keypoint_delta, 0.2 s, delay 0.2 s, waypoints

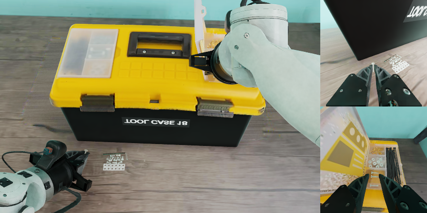R 118 564 557, -7 78 62, 100 5 4, 28. L -174 773 489, 42 52 74, 87 0 -49, 4. Camera 784, 0 77 64, 100 0 0

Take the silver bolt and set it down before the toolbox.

R502505502504500500495500500 L499499501511500494490500506
